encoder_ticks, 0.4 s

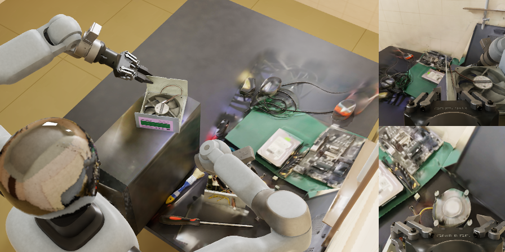R joints 21 70 -84 90 150 31 79, 565 -146 112, 43 -38 -82, -67 -74 -1, 102. L joints 29 1 1 -100 -66 27 54, 494 276 411, 46 -73 -50, -85 -53 -1, 23. Camera -145 -450 1473, 44 39 -81, 66 -75 0
2282,2846,1093,3073,3755,2398,2952,102,2382,2061,2065,910,1292,2354,2659,23

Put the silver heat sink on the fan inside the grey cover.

2231,2880,1052,2989,3718,2453,2941,102,2367,2136,2060,924,1284,2305,2711,46
